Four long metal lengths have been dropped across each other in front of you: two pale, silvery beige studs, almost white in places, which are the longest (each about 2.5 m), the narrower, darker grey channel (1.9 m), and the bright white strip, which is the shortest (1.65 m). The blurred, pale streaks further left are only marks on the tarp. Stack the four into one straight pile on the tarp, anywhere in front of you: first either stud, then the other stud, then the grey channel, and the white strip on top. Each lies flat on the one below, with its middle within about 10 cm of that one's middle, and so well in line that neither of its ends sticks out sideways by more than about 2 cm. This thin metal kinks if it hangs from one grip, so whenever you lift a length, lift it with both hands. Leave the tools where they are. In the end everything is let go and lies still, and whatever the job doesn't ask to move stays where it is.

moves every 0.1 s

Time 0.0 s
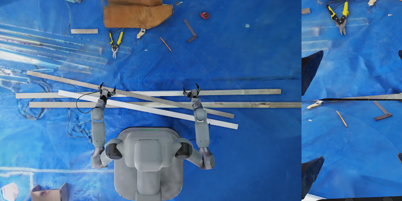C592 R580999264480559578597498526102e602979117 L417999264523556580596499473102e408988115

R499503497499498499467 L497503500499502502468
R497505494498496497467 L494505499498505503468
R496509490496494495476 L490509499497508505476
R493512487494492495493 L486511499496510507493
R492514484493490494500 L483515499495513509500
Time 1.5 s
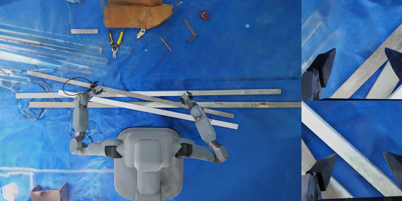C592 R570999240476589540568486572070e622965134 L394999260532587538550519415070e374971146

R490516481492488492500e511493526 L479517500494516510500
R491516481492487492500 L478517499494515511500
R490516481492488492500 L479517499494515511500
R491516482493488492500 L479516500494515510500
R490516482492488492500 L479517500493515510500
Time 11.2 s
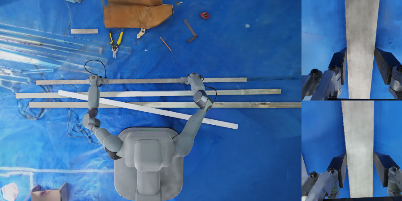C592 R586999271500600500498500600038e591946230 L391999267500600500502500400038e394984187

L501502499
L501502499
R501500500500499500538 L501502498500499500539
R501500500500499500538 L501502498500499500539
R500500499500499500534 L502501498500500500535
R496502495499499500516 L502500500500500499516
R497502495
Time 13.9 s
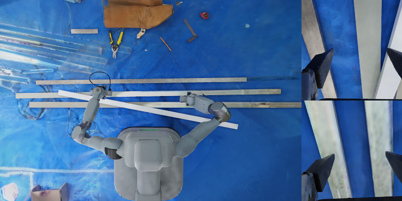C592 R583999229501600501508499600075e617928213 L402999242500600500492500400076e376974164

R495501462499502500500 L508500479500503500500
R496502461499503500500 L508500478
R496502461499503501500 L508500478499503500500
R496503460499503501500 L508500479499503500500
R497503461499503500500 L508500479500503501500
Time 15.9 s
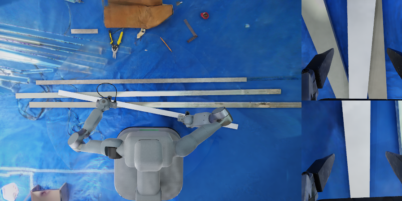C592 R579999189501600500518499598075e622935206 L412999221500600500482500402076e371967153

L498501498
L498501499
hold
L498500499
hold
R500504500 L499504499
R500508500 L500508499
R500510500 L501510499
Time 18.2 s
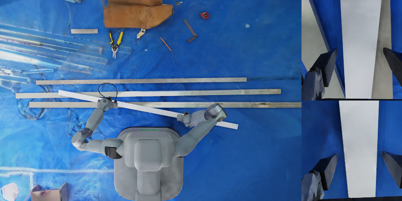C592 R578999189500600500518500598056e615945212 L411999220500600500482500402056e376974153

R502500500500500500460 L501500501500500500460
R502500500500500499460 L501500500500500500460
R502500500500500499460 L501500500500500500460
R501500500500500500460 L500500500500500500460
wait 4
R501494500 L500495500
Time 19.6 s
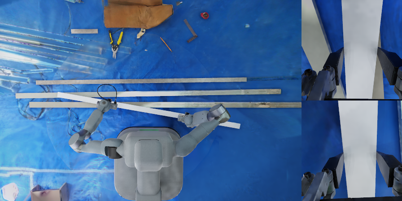C592 R579999190500600501515499599047e618936211 L411999216501600500485500401047e372968151

R501492500499495500490 L496494471500495500490
R501496500499495500490 L497496472500496501490
R501499502500494500490 L497498469500495501490
R501500501500494500490 L498499464500494500490
R500504501500494500490e488502513 L498503464500494500490
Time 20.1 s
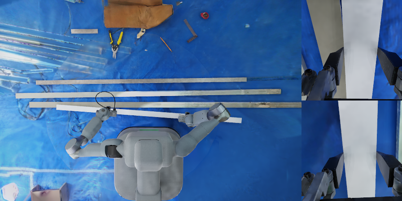C592 R580999191500600500505500600047e616934213 L410999200500600500494500400047e368960142

R500507502500494500490e486504514 L498506465500494500490
R500506501499495500490 L499506471499495500490
R500512499 L499511482e506505486
R499517501 L499516493e509513488
R499518501 L498517496
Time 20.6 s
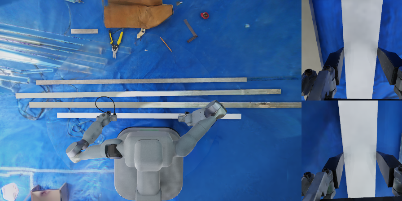C592 R580999191500600499500501600047e612938217 L410999190500600500500500400047e370960136

R499513501501499500490 L498512497
R499510502 L498510499
R499509501 L498509499
R498509502 L498509500
R498508502 L498508500
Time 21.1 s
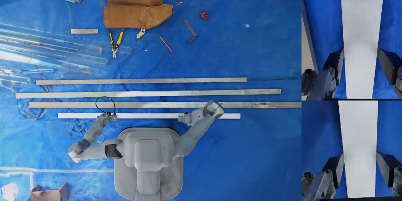C592 R581999191500600500499500600047e610943217 L410999190500600499500499400047e372964136

R499506502 L498506500e505506494
R498506501 L498505500e505506494
R498507501 L498506500
R498505501 L498505500
R499502501 L498502500
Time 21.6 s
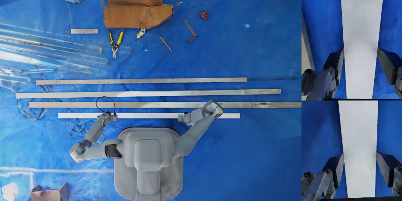C592 R580999191500600500499500600047e609945218 L410999190500600499500499400047e374966134

R499501501 L498502500
R499501501 L498502500
R499501501 L498502500
R499501501 L498502500
R499501501 L498502500
R499501501 L498502500
R499501501 L498502500
R499501501500500500532 L498502500501499500532
R499501501500500500532 L498502500501499500532
R498501501500500500528 L499501499500500500529
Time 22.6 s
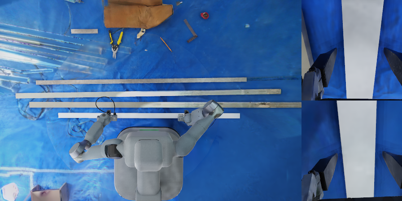C592 R581999191500600500499500600071e609945218 L410999190500600500500500400072e374966134

R497500499499500500511 L500500499500500500511
R498500500
hold
hold
hold
R500491500 L500491500
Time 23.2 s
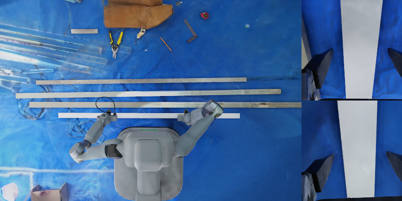C592 R580999191500600500499500600077e609944218 L410999190500600500500500400078e373966134

R500483500 L500482501
R508474501 L506473505
R515469504 L513469507
R526478510 L523479512
R530490513e515479488 L527490515
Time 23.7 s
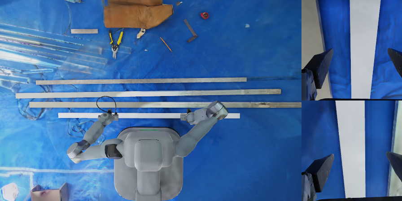C592 R586999195500600499499501600077e614932216 L415999193499600500501500400078e371963135

R535497514e514485487 L530497516e516526500
R536499515 L529498517e518528499
R537500516 L530499517
R539500516 L529499519
R526500510 L519499512
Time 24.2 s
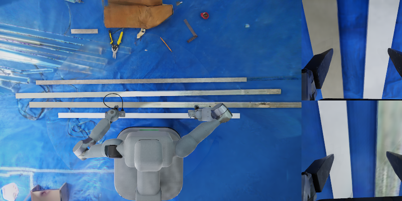C592 R602999202500600500499500600077e618927212 L428999200500600500501500400078e379975137

R526500510 L519500512e517520500
R529501511 L522501513e523526500
R540501515e510497488 L531501516
R526501510e509498489 L516500512
R525502511 L518502511e520518502
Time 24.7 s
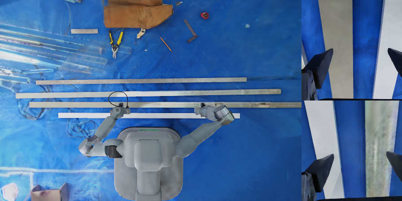C592 R615999207500600499499501600077e621926209 L438999206500600500500500400078e387984139

R526503514 L522503513e527523503
R536503514 L529503515
R526503509 L516502512
R521503506 L514502508
R518503505 L513503508e520514501
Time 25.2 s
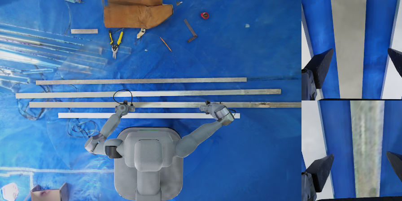C592 R626999213500600500499500600077e621927208 L448999211500600500500500400078e396992142

R518502507e504504494 L514502508e523515499
R515502505e504503494 L511502505
R512501504 L507502504
R509501502 L507501505
R508501502 L506501504e514507498
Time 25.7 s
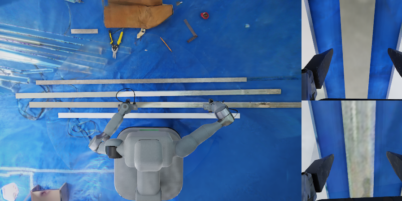C592 R632999216500600500499500600077e622928207 L453999214500600500500500400078e403996142

R508501501 L505501503e516508495
R508501501 L506501501
R507502501 L505502502
R504501500 L503501502
R502501499 Le508503498
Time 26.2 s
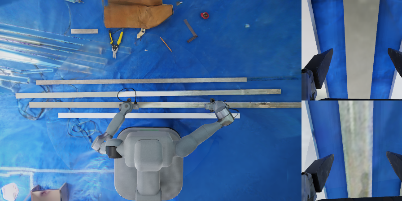C592 R635999217501600500499500600077e622929207 L455999215500600500500500400078e407998141

Le507503497
hold
hold
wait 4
R500503500 L500504499
R500507500 L500507499
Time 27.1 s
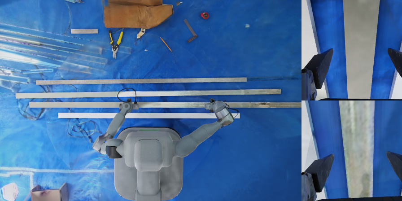C592 R635999216500600499499501600077e622930207 L455999215500600500500500400078e409999140

R500510500 L500509499
R501510499 L501510500
R501510499 L501510499e513504495
R501509499 L501509499e514505494
R500506500 L500506499
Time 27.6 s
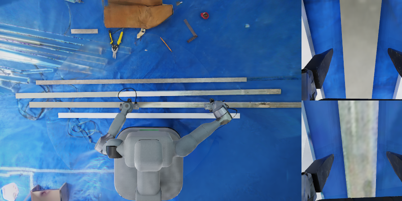C592 R635999216500600499499501600077e620935208 L455999214500600500500500400078e413999139

R501505500 L499505500
R500506501 L499506501
R500506500 L500506500
R500506500 L500506500
R501506500 L501505501e509503498
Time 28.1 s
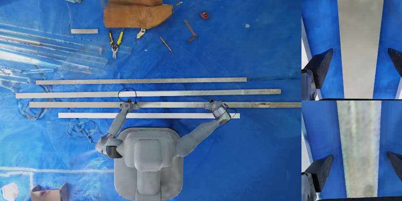C592 R635999216500600499499501600077e619938208 L455999214500600500500500400078e414999138

R501504500501500500460 L501503501500500500460e508502498
R501501500501500500460 L501501500500499500460
R500500499500500500460 L499501499500499500460
R500500500500500500460 L500501499499500500460
R501500500500500500460 L500500499499500500460
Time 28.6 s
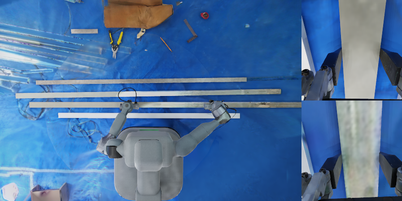C592 R635999216500600500499500600051e619938209 L455999215500600500500500400051e416999138

R501500500500500500460 L500500499500500500460
hold
hold
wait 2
R500493500 L500493500
R500486500 L500487500
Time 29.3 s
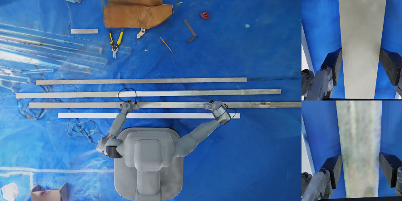C592 R635999216500600499499501600051e620937208 L455999214500600499500499400051e415999137

R499476502 L499476503
R498470503 L498468505
R486475510 L486472510
R474482516 L474480515
R473488516e501488499 L472487515
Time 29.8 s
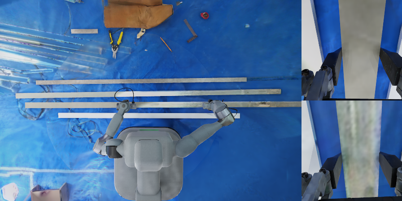C592 R629999218500600499499501600051e622926207 L449999216500600499500499400051e409998138

R472493517e500494501 L471493516501499500490
R470498517 L470496517
R463499521 L463497520
R474499517 L473498515
R475498515501499501490 L474498514e480491512
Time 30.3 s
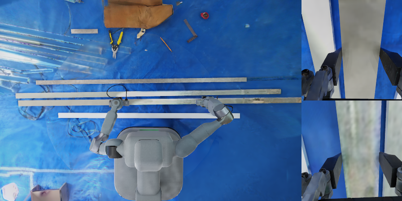C592 R616999225500600499499501600051e620925211 L436999221501600499501499400051e403996140

R472499515 L472498515e476489515
R463499520 L462497520
R474499515e496502505 L474498516
R475499513e496503504 L475498514
R472499514 L471498516e480488514
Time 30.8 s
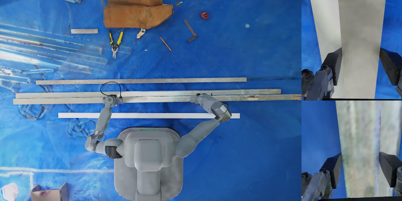C592 R603999231500600499498501600051e616927215 L423999227501600499501499400051e396992145

R463499520 L462497520501499501490e476485517
R473499516 L473497515
R476499513 L475498513
R473499513500499499490 L472498515
R466499518 L465497519e484488514
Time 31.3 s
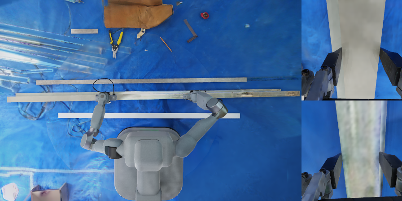C592 R589999238501600500498500600051e610929220 L409999232501600499502499400051e389988150

R471504517e491510507 L471502517e487489515
R479509510e493513504 L478506512
R485510507 L484508509
R489506506 L489504508
R495506505 L494505508
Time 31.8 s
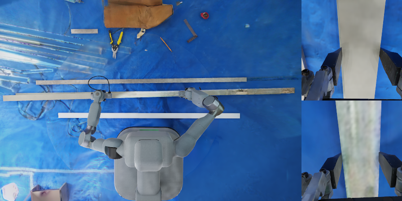C592 R580999242500600500497500600051e606933223 L400999236500600499502499400051e386985154

R498508503 L498506506
R499508503 L499506505e498498507
R499507503 L498505506e497497507
R498505503 L498503506
R498505503 L498503506
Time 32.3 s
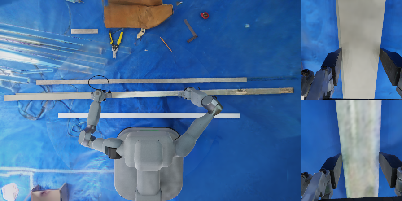C592 R580999242500600500497500600051e605937224 L399999236500600499502499400051e386985156

R499506503 L499504505
R500505503 L499504505
R500502501 L500502504
L500501503
L500501502
L500501502
L500501502
L500501502
L500501502
L500501502
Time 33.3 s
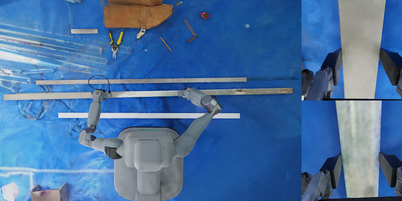C592 R580999242500600500497500600051e604938224 L399999237500600499502499400051e387986156

R500500501500499500519 L500501502500499500520
R500500501500500500519 L500501502500499500520
R500500501500500500518 L500501502501500500518
R500500500500500500506 L500499503501500500506
L500499502
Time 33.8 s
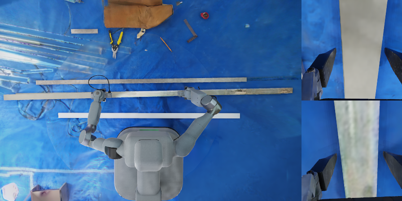C592 R580999243500600500497500600069e604938224 L399999237500600500503500400069e387986156

hold
hold
hold
R500491500 L500491500
R500483499 L500483500
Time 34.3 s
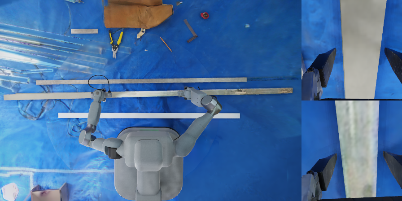C592 R579999243500600500497500600069e604936225 L399999237500600499503499400069e387985157

R497473506 L498473508
R493469512 L497469514
R486478525 L495478527
R483490530 L494489535e499497529
R482497532e489506508 L494497533e501497532
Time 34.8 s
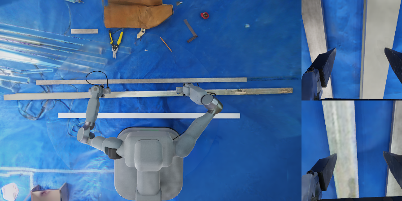C592 R574999252500600500497500600069e603930227 L398999247501600500503500400069e385983163

R483498534e489509507 L492499532
R483500532 L491500532
R482500531 L494501530
R488500523 L494501522
R492506516 L496506515500501500500e503497519
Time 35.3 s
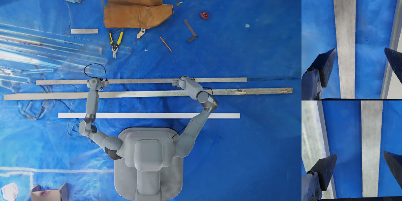C592 R567999265501600500497500600069e596934231 L395999261501600500503500400069e388984176

R494510512 L497511510e503497516
R494511509 L497512508
R496509508 L497510507
R497507506 L498508506
R497506505 L498506505
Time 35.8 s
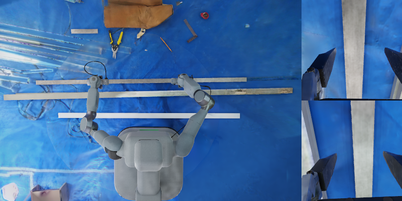C592 R565999269501600500497500600069e592938232 L393999265501600500502500400069e390984181

R496505505 L499506505
R496505505 L499506505
R496506505 L499506505
R497504504 L499505503e500497508
R498502502 L500502502e498496505
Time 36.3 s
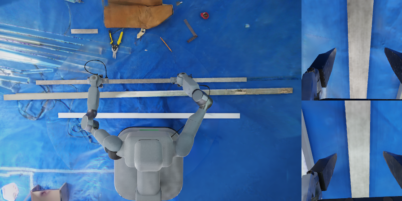C592 R564999271501600500497500600069e590941233 L394999267501600500502500400069e392984184

L497500500
L498500500
hold
hold
hold
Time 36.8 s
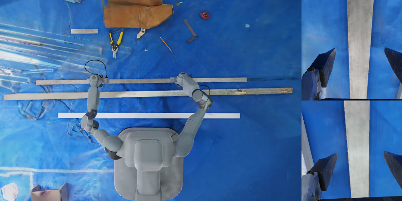C592 R564999271500600500497500600069e589941233 L393999267501600500502500400069e392983184

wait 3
R500503500 L500503500
R500507499 L500507500
R501510499500501500500 L501509500
R501510500 L502510500
R501510501 L501509500
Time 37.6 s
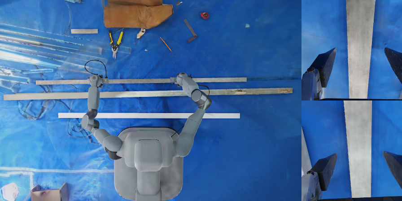C592 R564999271500600500498500600069e588944233 L393999267500600500502500400069e393984185

R500509500 L502509500
R501506500 L502506501
R501505500 L502505501
R501506501 L501506501
R500506500 L502506500
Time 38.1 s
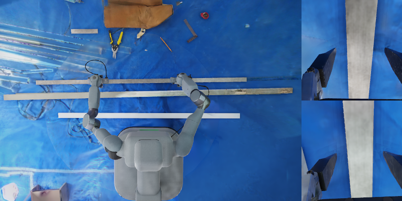C592 R564999270500600500498500600069e587947232 L393999267500600500502500400069e394985186

R500506500 L502505500
R500506501 L502505501
R501504501500500500460 L502503501500500500460
R501501500500500500460 L502501501500500500460
R501499500500500500460 L502500501500500500460
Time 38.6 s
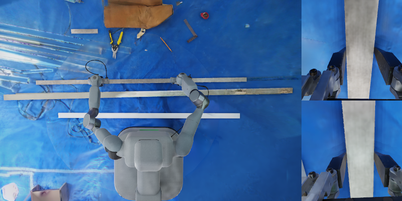C592 R564999270500600500498500600039e586949232 L393999267500600500503500400039e395985187

R500500500500500500460 L502500501500501500460
R500500500500500500462 L502500501500501500463
R500499500500500500462 L502500501500500500463
R500500500500500500462 L502500500500500500463
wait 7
R500493500 L501494500
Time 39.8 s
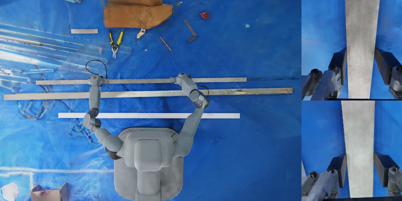C592 R564999270500600500498500600038e586948232 L393999266500600500502500400038e395985187

R500486500 L501487501
R499475502 L500476502
R498468504 L499468503
R502463495 L504464494
R507462486 L509462485
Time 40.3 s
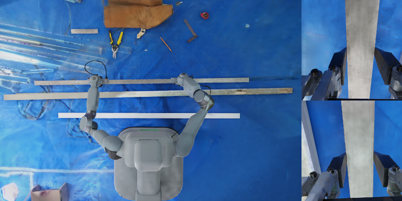C592 R565999268501600500498500600038e593938232 L395999264500600500503500400038e389982181

R512476475e531478485 L514477474
R514491471e529490483 L516491471
R515499467 L517499467e485491476
R509499479 L510498478e487490486
R509498479 L511498478
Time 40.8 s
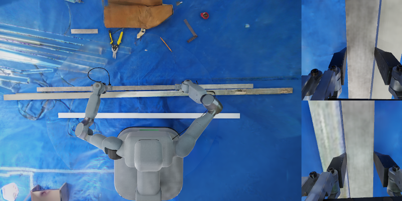C592 R572999255501600500498500600038e605932225 L402999251500600500503500400038e382979169

R513498477 L514498474
R515499471 L516499469
R512504476 L513504475
R508508485 L509507483
R506509488 L507508486
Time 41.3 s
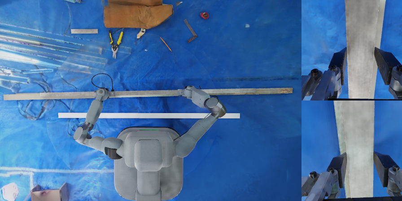C592 R579999245501600500498500600038e610931220 L408999240500600500503500400038e379978162

R504506491 L504506490
R502507496 L502507495
R500508499 L501508498
R499509500 L500509499
R498508502 L498508500
